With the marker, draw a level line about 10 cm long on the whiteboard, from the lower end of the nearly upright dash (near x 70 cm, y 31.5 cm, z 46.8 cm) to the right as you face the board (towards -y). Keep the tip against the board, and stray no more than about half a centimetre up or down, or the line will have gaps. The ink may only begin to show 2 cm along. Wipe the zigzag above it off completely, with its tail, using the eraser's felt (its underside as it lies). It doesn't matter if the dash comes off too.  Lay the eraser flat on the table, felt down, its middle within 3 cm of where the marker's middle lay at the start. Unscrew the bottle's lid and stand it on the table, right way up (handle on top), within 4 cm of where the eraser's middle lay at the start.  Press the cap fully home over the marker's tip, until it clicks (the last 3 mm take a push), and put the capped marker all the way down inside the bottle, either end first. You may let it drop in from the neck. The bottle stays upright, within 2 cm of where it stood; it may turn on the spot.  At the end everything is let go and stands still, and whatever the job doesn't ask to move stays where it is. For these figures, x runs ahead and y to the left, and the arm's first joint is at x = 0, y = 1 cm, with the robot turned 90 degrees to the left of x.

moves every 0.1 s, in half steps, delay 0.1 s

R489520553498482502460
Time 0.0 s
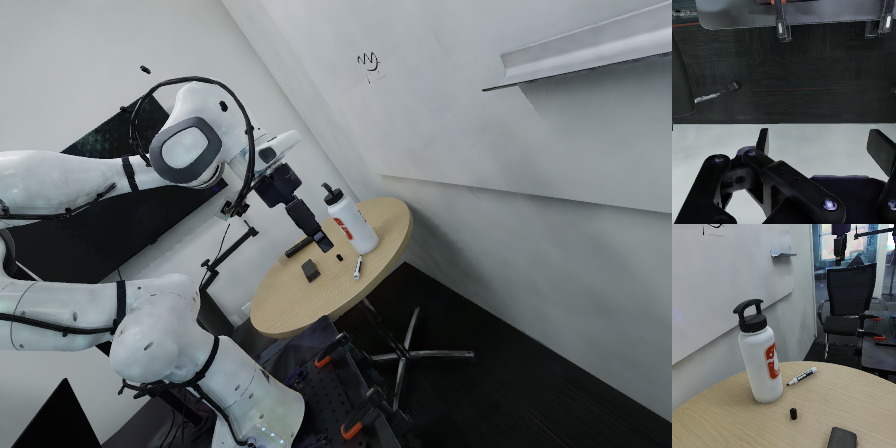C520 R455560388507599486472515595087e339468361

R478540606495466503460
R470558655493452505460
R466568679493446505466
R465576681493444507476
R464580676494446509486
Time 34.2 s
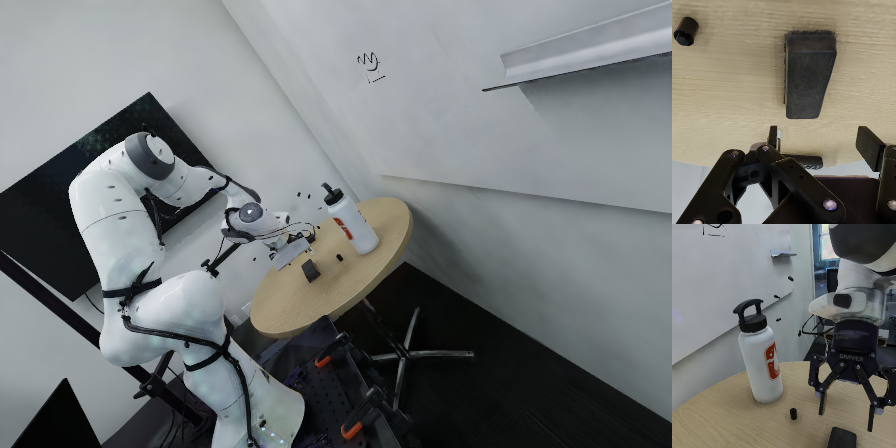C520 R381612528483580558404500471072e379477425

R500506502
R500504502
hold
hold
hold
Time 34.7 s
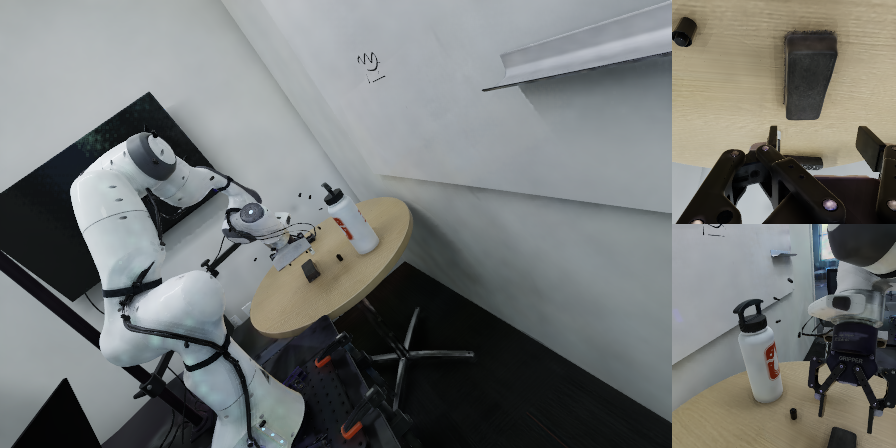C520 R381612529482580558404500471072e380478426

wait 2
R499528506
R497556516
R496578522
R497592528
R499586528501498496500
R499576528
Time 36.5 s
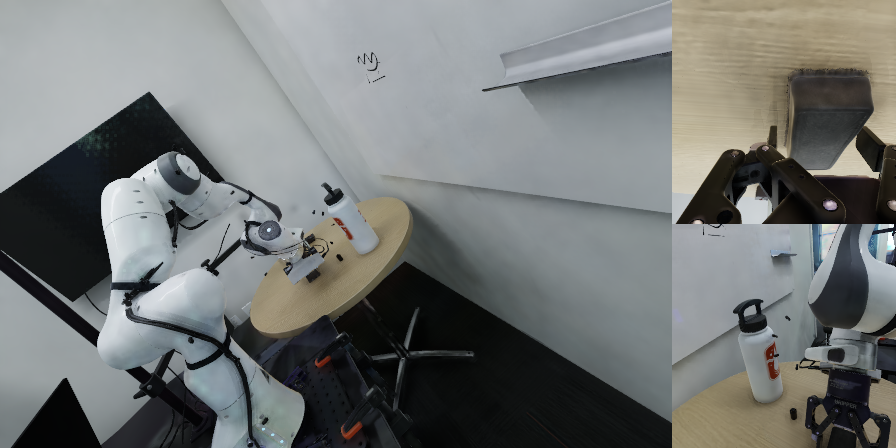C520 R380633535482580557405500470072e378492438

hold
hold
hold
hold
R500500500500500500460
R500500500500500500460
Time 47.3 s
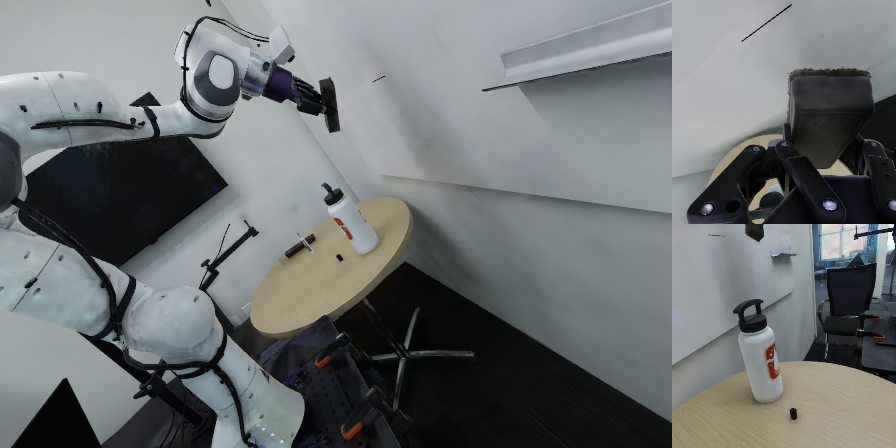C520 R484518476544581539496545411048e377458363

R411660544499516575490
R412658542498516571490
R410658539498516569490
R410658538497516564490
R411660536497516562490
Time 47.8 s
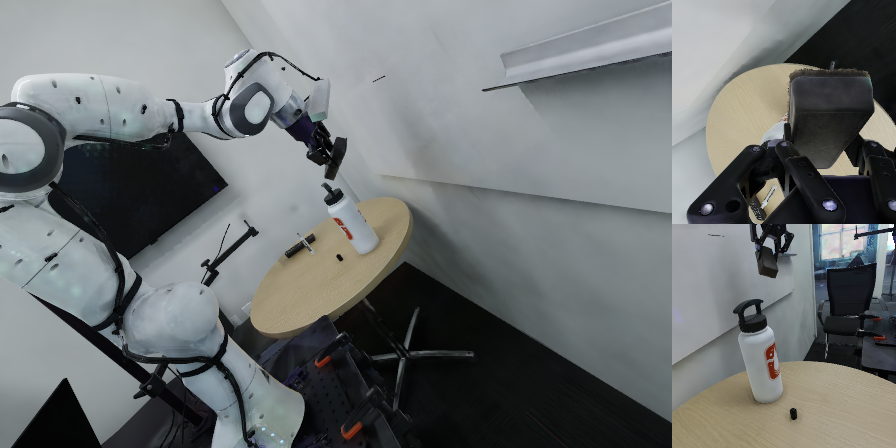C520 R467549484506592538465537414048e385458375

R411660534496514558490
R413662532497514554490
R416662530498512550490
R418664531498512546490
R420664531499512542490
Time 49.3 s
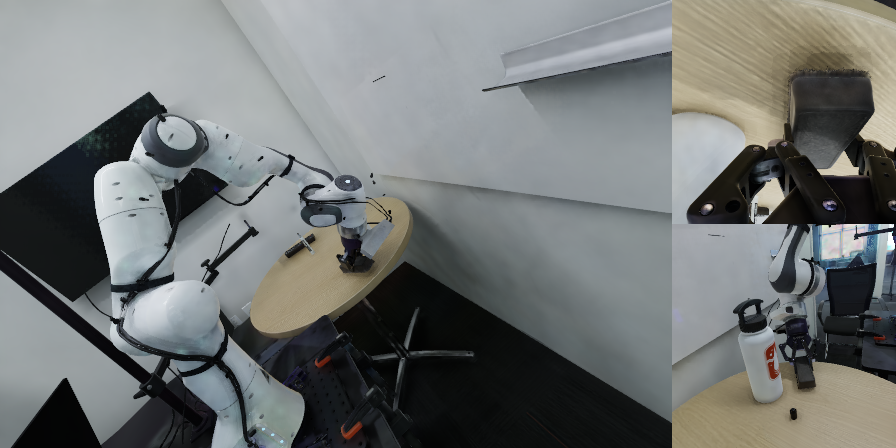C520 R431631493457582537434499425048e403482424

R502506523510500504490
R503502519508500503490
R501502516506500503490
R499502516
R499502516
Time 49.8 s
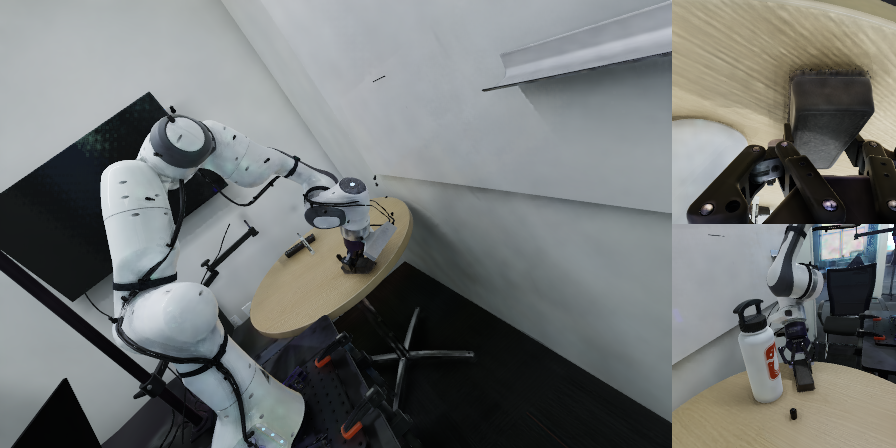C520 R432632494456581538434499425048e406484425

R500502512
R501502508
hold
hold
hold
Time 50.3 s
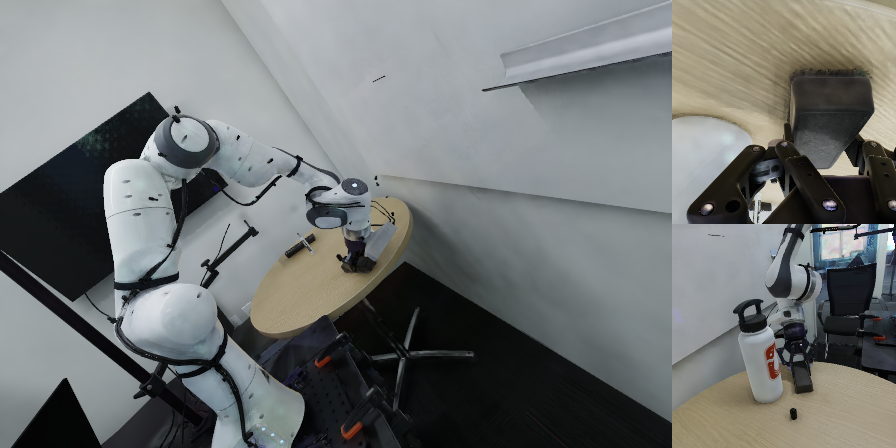C520 R432632496455580540434500425048e408485425

hold
hold
R498498498500500500514
R498498498500500500513
R498498498500500500513
R498498498500498500507
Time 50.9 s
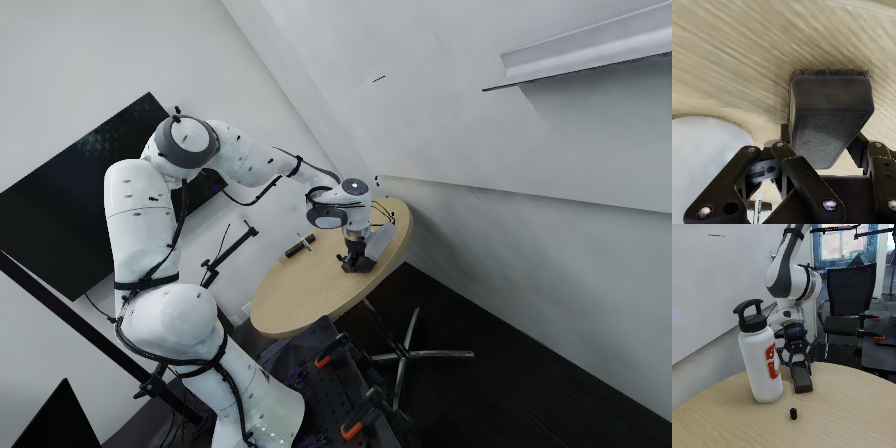C520 R432633496455580540434500425057e408485425

hold
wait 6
R505458493
R514416488498502502500
R528368491489506504500
R538332492480512509500
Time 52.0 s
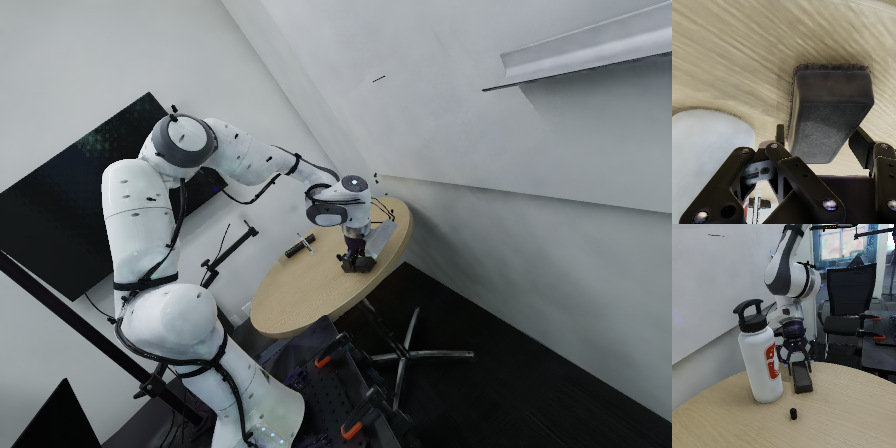C520 R433629496455580539434500425060e407483423

R543308497470520511500
R548300502463524514500
R549304510458530511500
R550310515454532506500
R544318526450536496500
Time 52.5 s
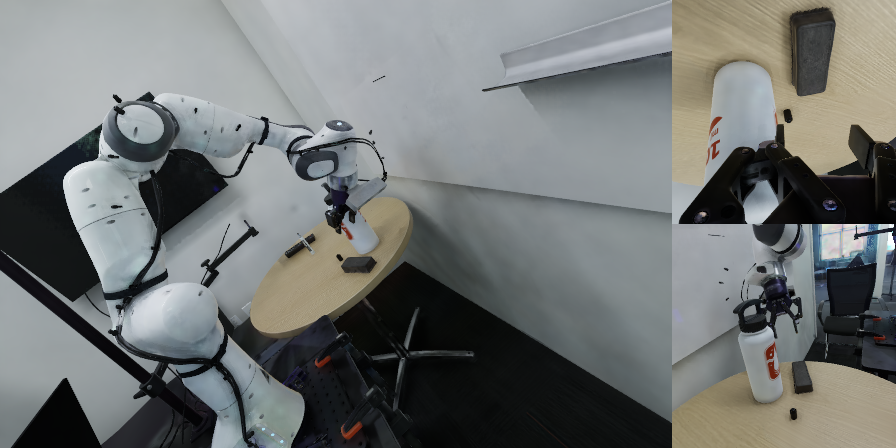C520 R443595497453583530427482434060e401472411

R538324537446540485500
R520340564447544469479
R503354588449546455479e467498513
R480380620456548438482
R463398644459546428492
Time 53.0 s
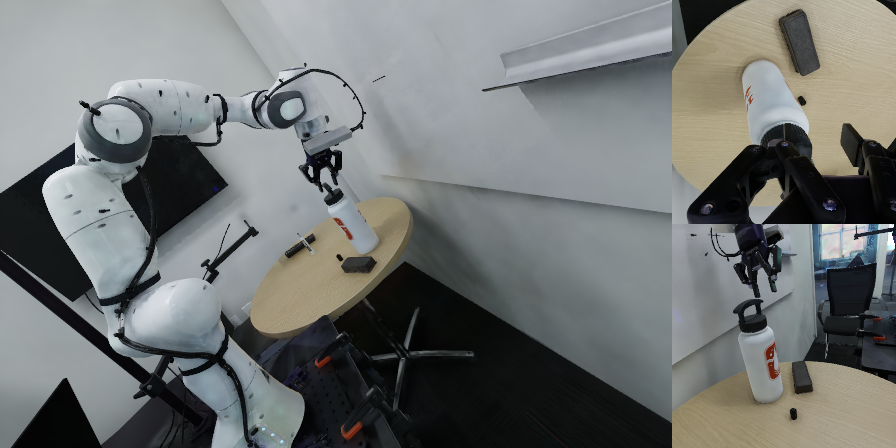C520 R448563506472595512411479460043e395468407

R471438611475534445500
R490472573485522467500
R517500533492514485500
R533508508493512493500
R530504501495508495500
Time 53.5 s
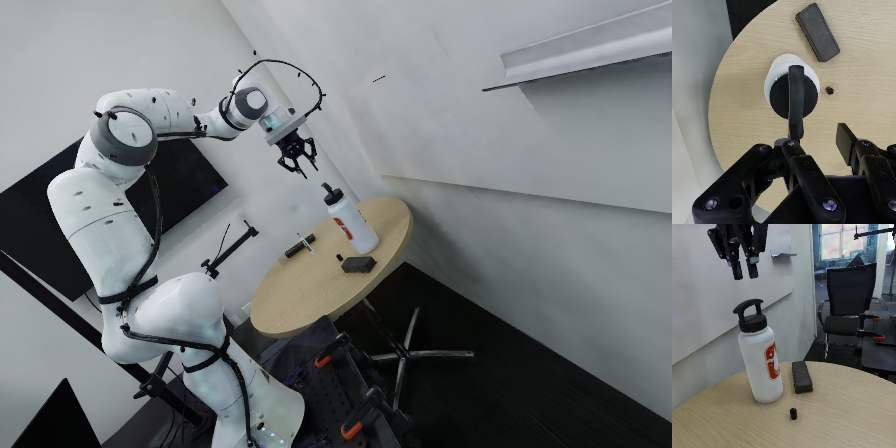C520 R441552522498600502403499475039e390470413

R520498503497506495500
R509496506
R501498506
hold
R496502501
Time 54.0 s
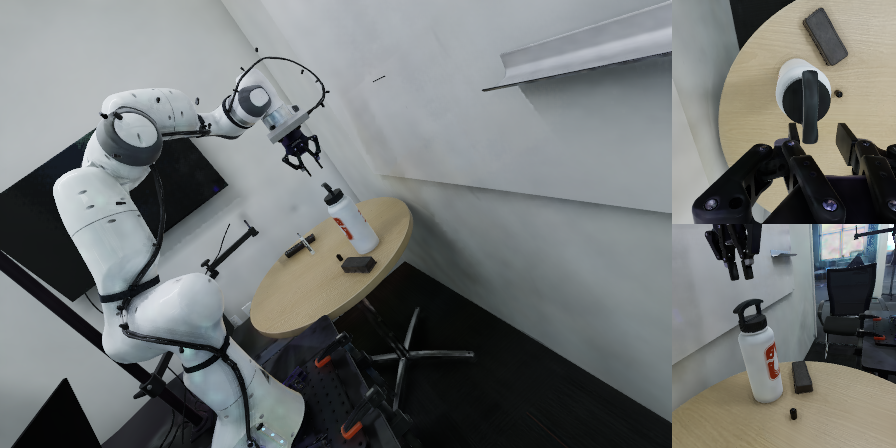C520 R444552522501600500402501478039e391471415

R496502501
R496500499
R496500499
R496500499
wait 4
R499526496500496500500
R499554494500490502500
R499572494500488502500
R500580498502488500500
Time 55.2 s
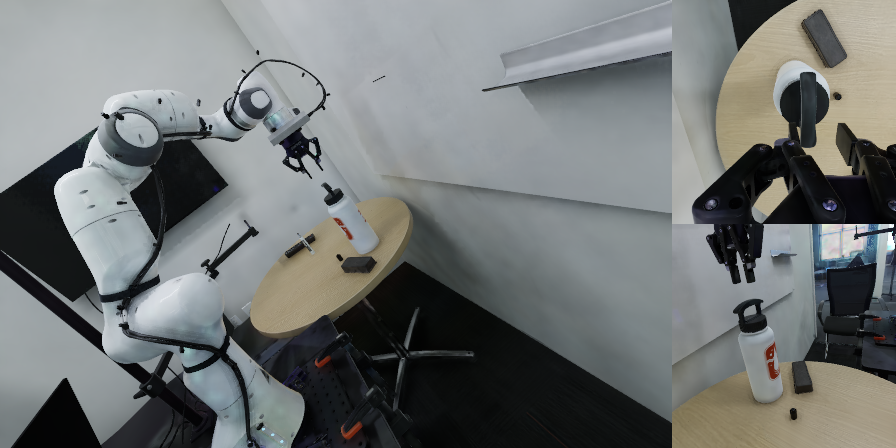C520 R444555522500600498403500477039e391472416

R502572500504490501500
R502562502506492501500
R502538502506494501500
R502520502506496501500
R501508504506496501500
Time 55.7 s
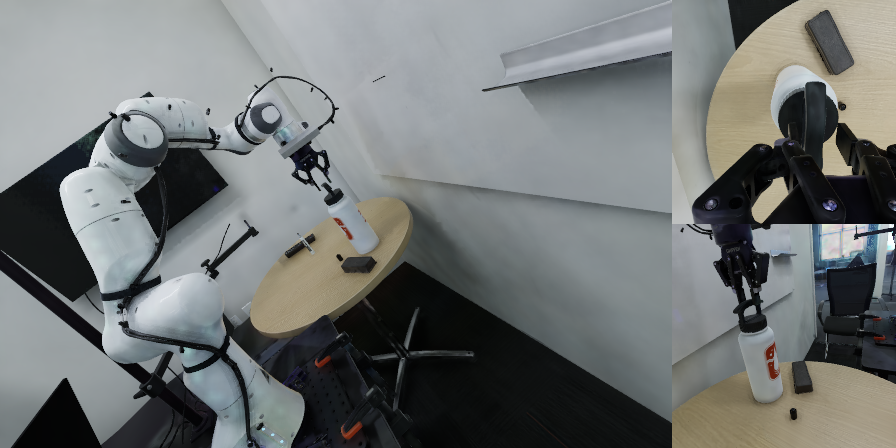C520 R444567521501600497404500474039e391473418

R501504504506496501500
R501504504506496501500
R501504504506496501500
R500504502506498503500
hold
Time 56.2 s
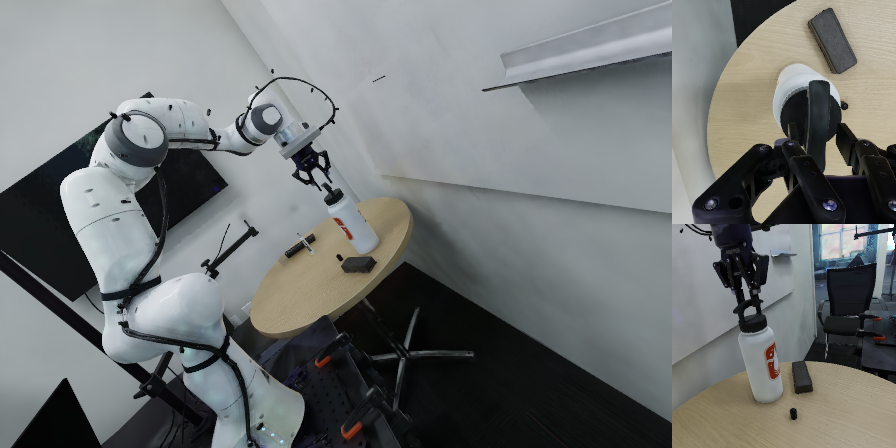C520 R444567522501600498404501472039e391473418

hold
R498498498
R498496498
R496496497
R496496499
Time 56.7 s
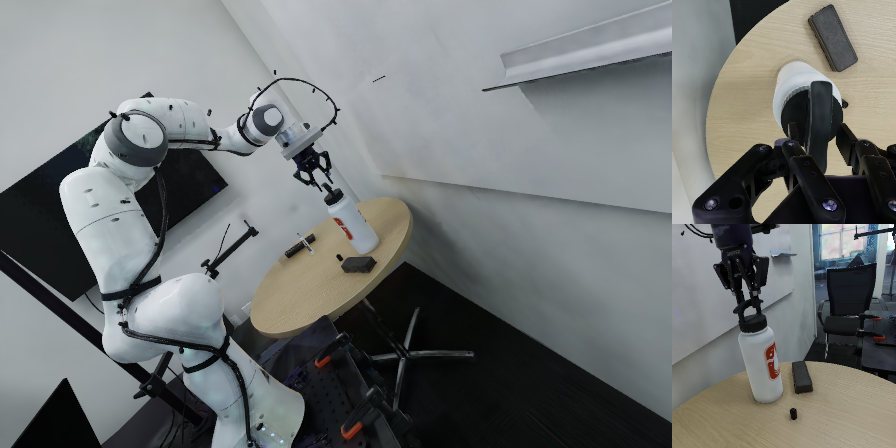C520 R444568522500600500404500472039e391473417

hold
hold
hold
hold
hold
R502502500500500498460
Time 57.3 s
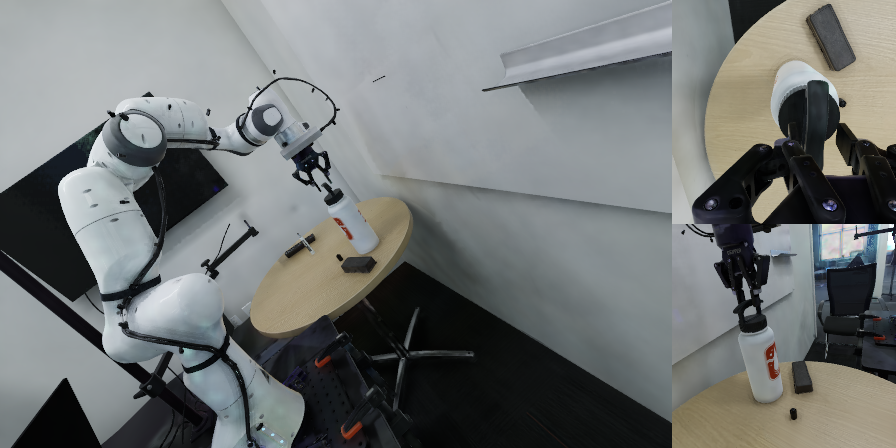C520 R444567521500600500404500472039e391473417

R502502500500500498460
R502500500500500498464
R502500500500500500474
R500500500498500500483
R500500500498500500483
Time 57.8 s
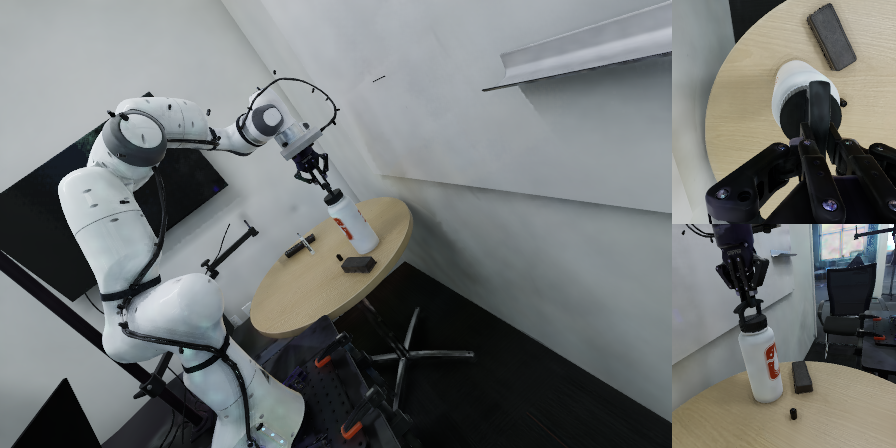C520 R444568522500600500404500472017e391473417

R500500500498500500483
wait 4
R500506498
R500512498
R500512498498468500490
R500512498498438500490
R500512498498412500490
R500512498498398500490
R500512498498392500490
R501512496498390500490
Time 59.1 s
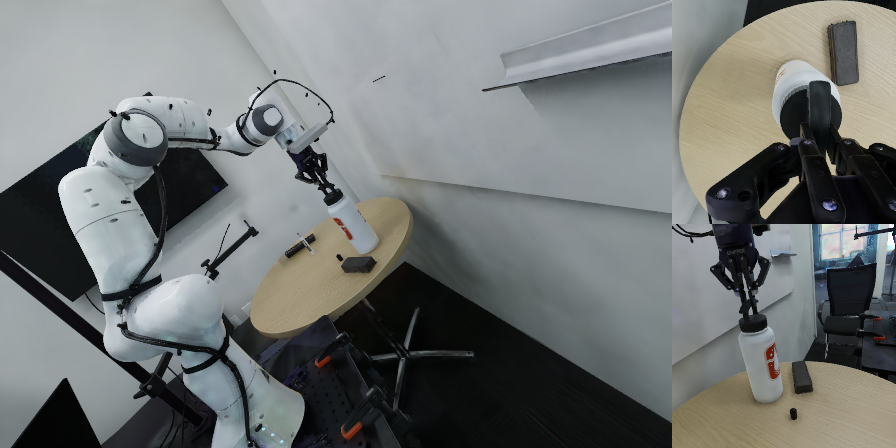C520 R444568522500600500425500434017e392473417

R501512496496388499490
R501512496496388499490
R501512496496388501490
R501514496496388501490
R501514496498394502490
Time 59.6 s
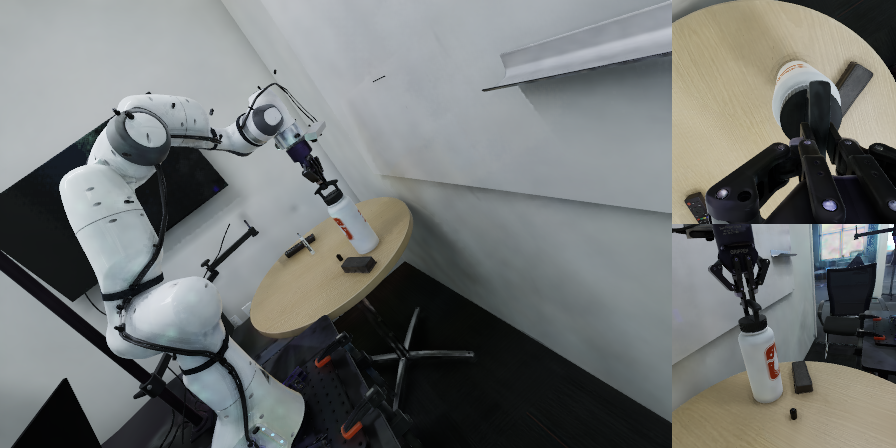C520 R444568522500600500486500401017e393473416

R501512496498402502490
R501508496498434502490
R500504498498462500490
R500480498498482500490
R500456498498490500490e508494487
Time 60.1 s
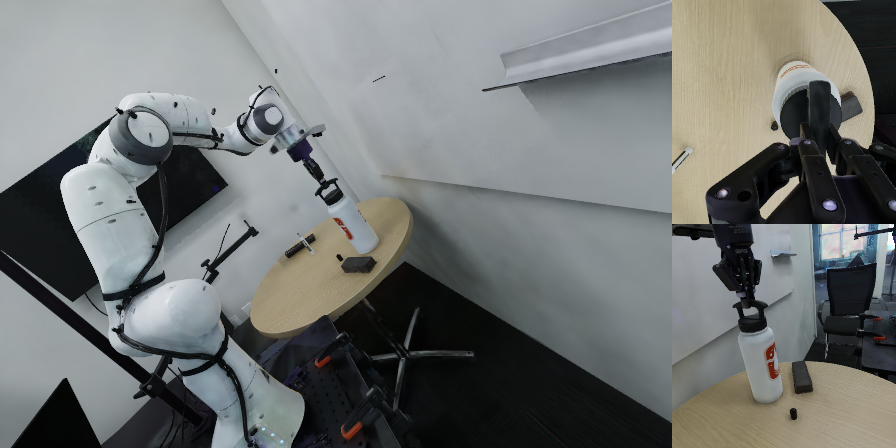C520 R444568522500600500531500405017e395472415

R500432498e507492483
R503414496
R505432495
R503456496
R505482497
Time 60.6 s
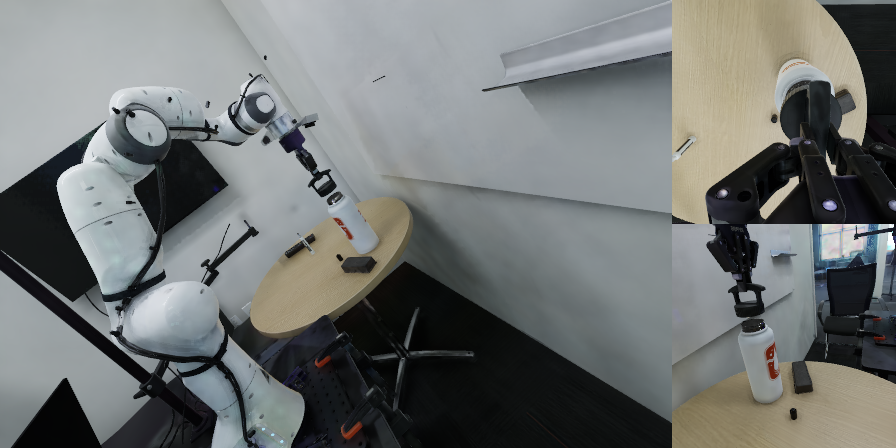C520 R443557522500600501534501406017e395471413

R505496497
R507500497
R507500497
R506500499
R504498501
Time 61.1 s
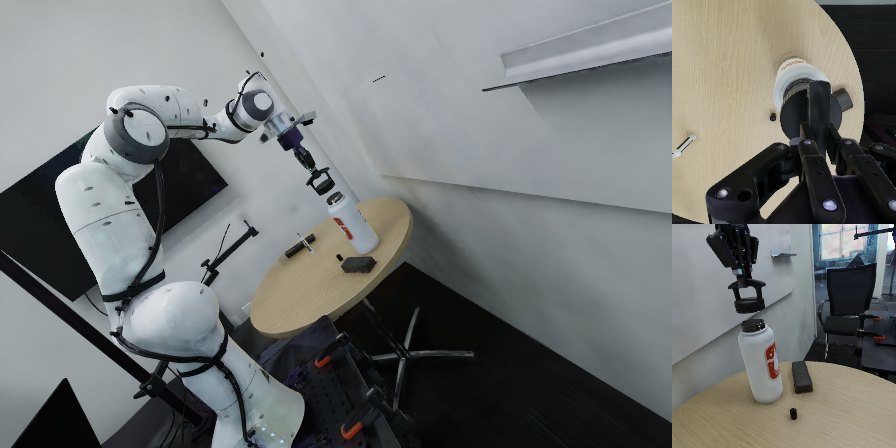C520 R443556521500600500535500406017e395471413

R504498503
R501500504
R501502504
R502502502
hold
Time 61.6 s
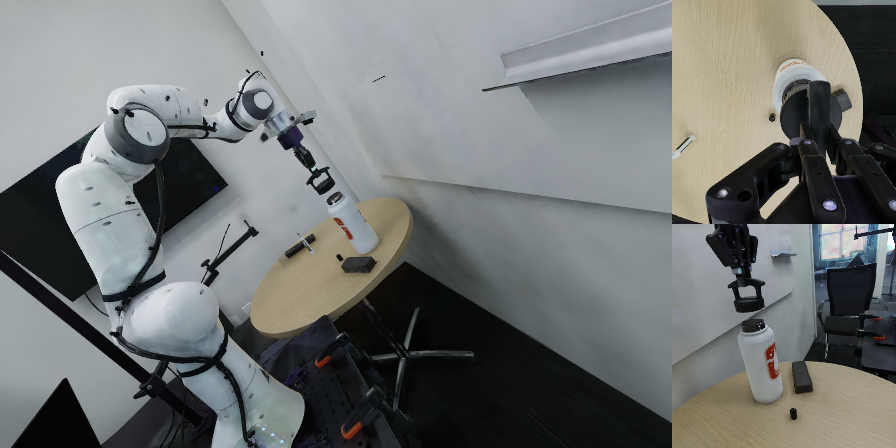C520 R444556521500600500535500406017e395471413

hold
hold
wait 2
R441498510
R385498521500502500490
R343516528496518497490
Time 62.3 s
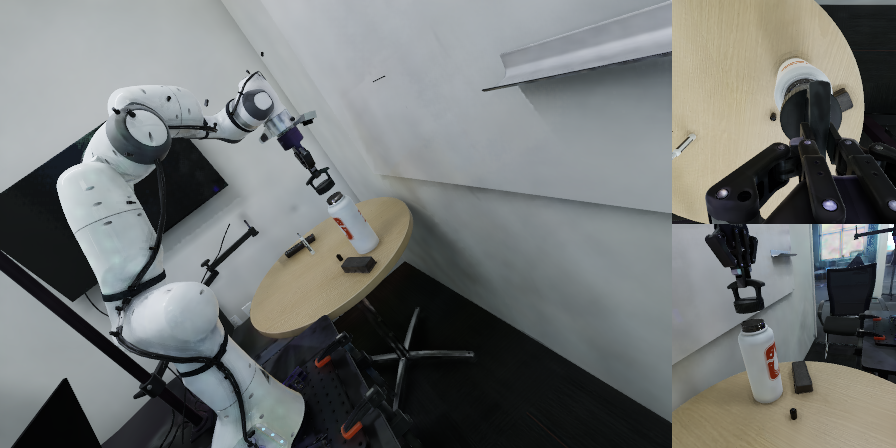C520 R441556523500600500535500406017e395471414

R323536529493532495490
R332574522487558492490
R350604521486576487490
R370630525488592488490
R382646529494600487490
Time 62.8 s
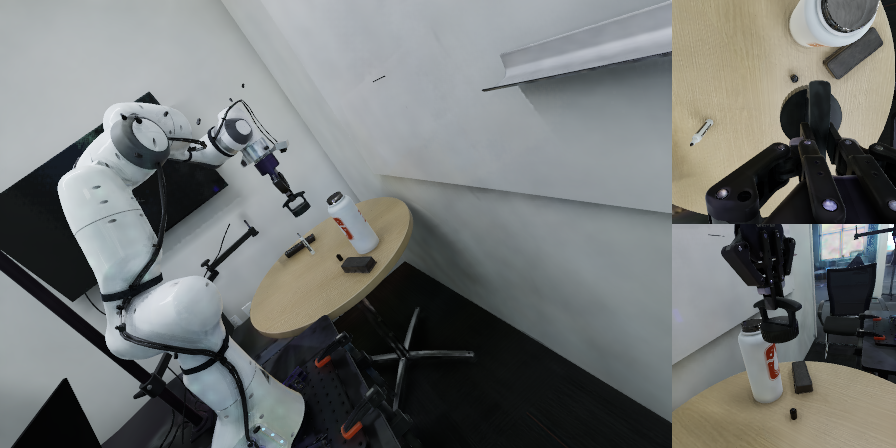C520 R410565529501600493509493401017e387473418

R392656528504604489490
R397658523512602490490
R407656511517596493490
R411652499521590497490
R434636493518570501490e481518519
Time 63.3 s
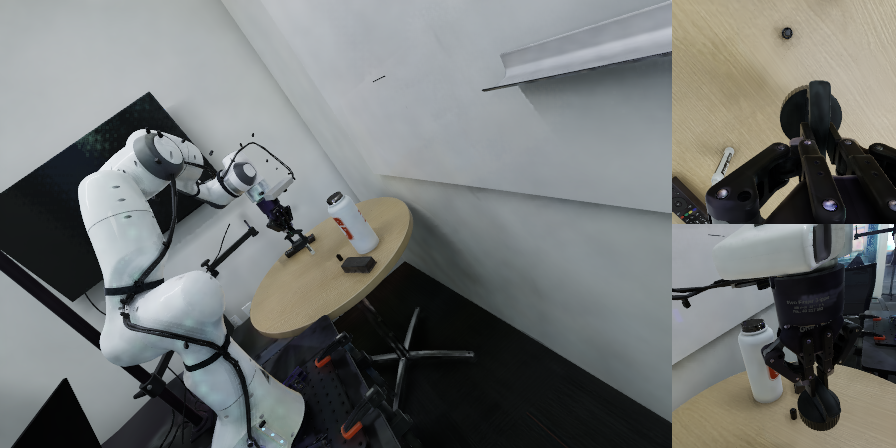C520 R388595534502600493450495413017e382481429

R455622488514552502490e490522523
R479600490510532502490
R493586495508520501490
R498564498506512501490
R498546498506510501490
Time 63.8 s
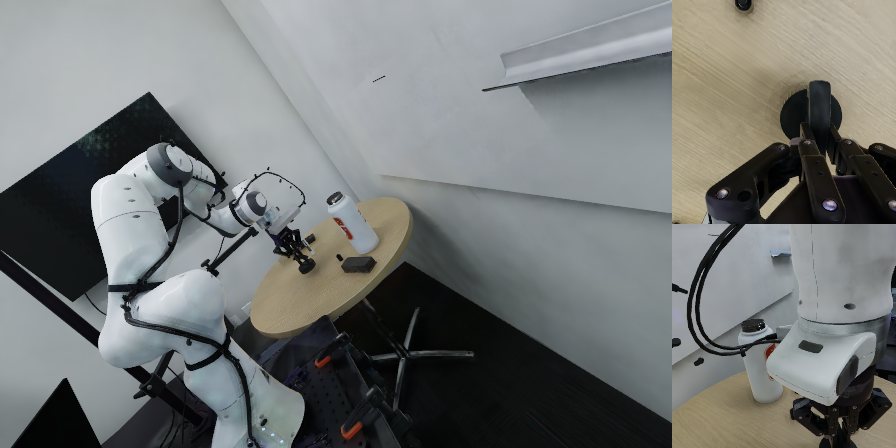C520 R380617533500600497431498428017e380487434

R498526498506508501490
R498510500506506501490
R498500500506506501490
R498498498504506501490
R498498498504506501490
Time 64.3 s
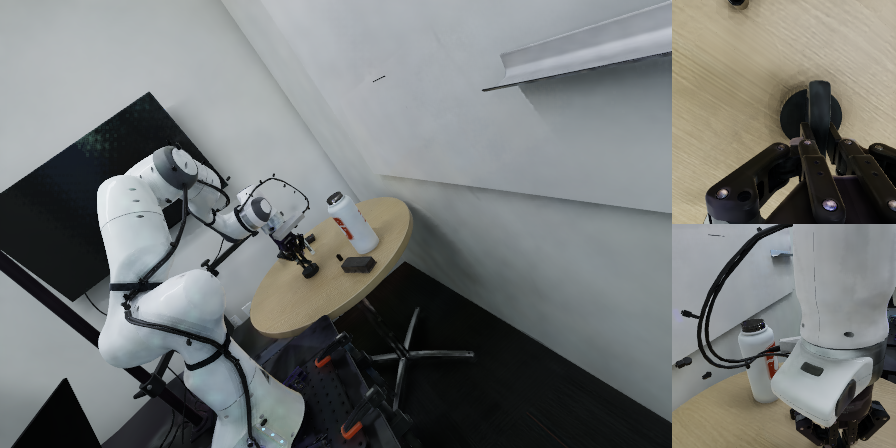C520 R380621533500600498430499428017e380489436

R498498498504506501490
R499498496504506501490
R499498494
R499498492
R499496492
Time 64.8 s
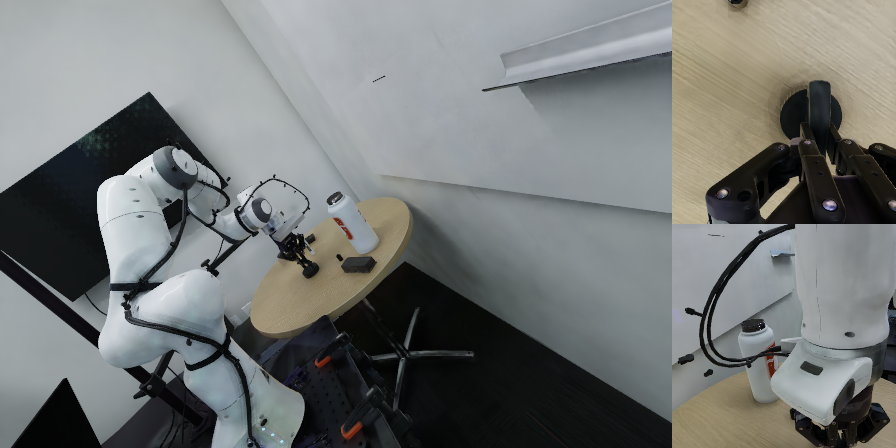C520 R380622534500600500429500430017e380489436

R499496492
R501496494
R500496498
R502496500
hold
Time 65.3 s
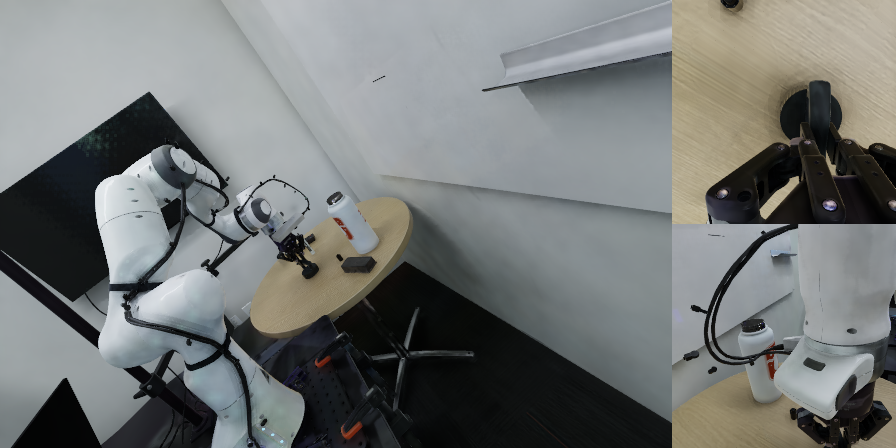C520 R380621533500600500428500431017e380488435

hold
hold
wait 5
R498502500500498500528
R498502500500498500528
R498502500500498500528
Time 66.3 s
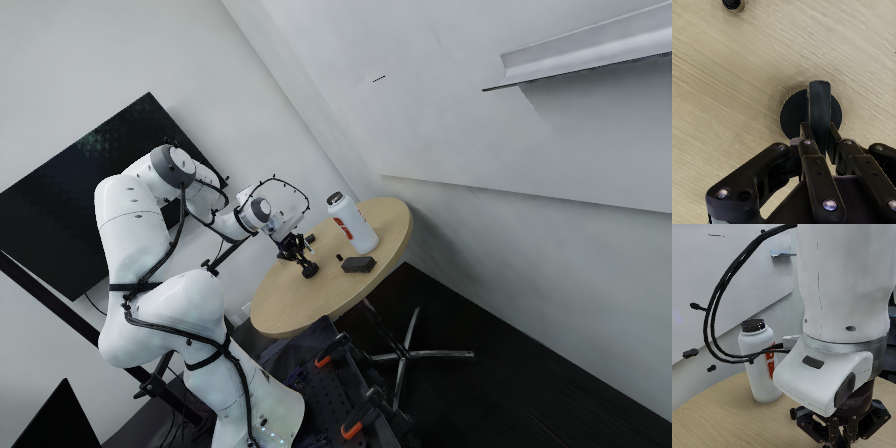C520 R380621533500600500428500431021e380488435

R500502500500498500519
R500502500500498500510
hold
hold
hold
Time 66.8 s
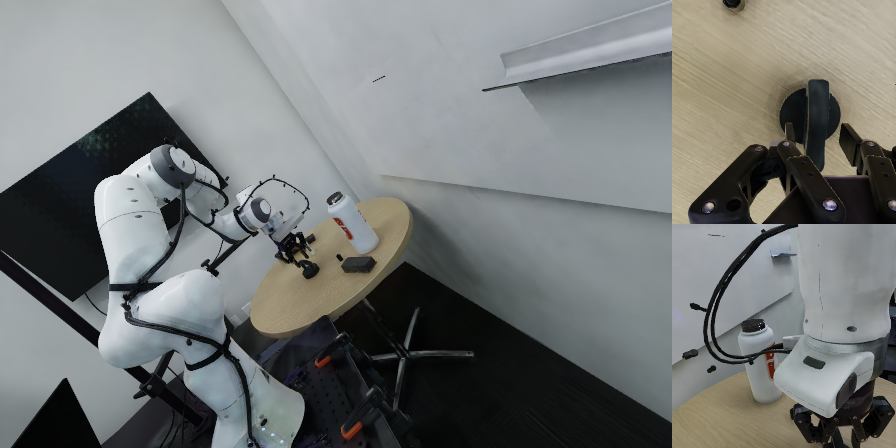C520 R380621533500600500428500430045e380488435

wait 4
R504468501500506498500
R508436499502510498500
R525424494507530497500
R543424485509552495500
R564444470515574496500
R577466464519590495500
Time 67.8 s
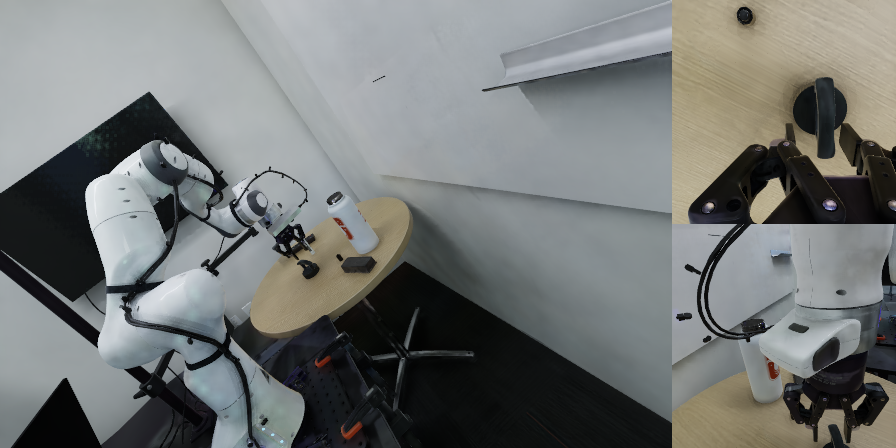C520 R385613534502600504419504441045e379484432

R583488463525598498500
R583500463528602501500
R583510467532602503500
R580516471534602506500
R578522473537600510500
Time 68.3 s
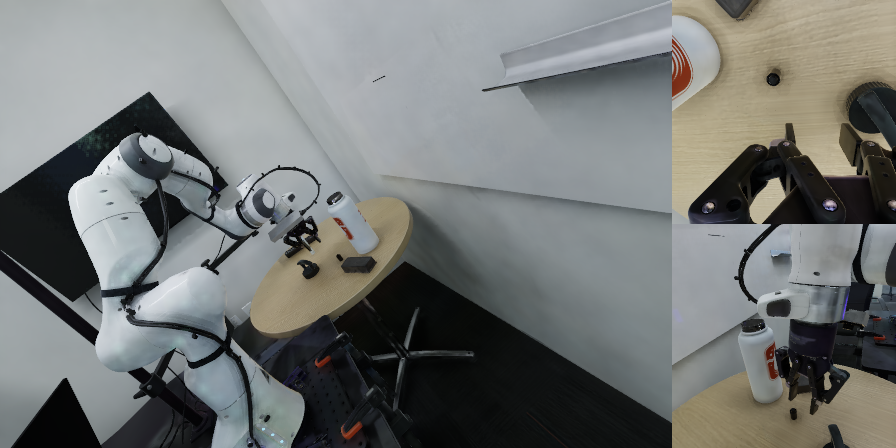C520 R403611530510598519401510500045e378479427

R575526476538598513500
R549522484529568509500
R524516492515540505500
R500510500508520503500
R491506507504510503500e503504505
